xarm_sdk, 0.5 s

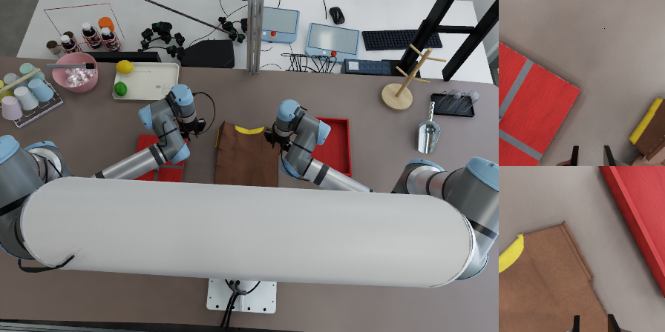R 508 -120 110, 1 0 -100, -47 -88 0, 35. L 532 245 128, 1 0 -100, 48 -88 1, 30. Camera -140 -2 1443, 39 0 -92, 4 -100 2
right.set_servo_cartesian([507.7, -119.9, 110.5, -179.7, -0.2, -27.8])
right.set_gripper_position(341)
left.set_servo_cartesian([532.3, 244.7, 128.2, 179.7, -0.2, 28.6])
left.set_gripper_position(292)

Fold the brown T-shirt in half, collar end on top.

right.set_servo_cartesian([410.9, -120.3, 89.2, -179.8, -0.2, -0.7])
right.set_gripper_position(340)
left.set_servo_cartesian([489.0, 268.3, 124.3, 179.7, -0.1, 14.0])
left.set_gripper_position(294)
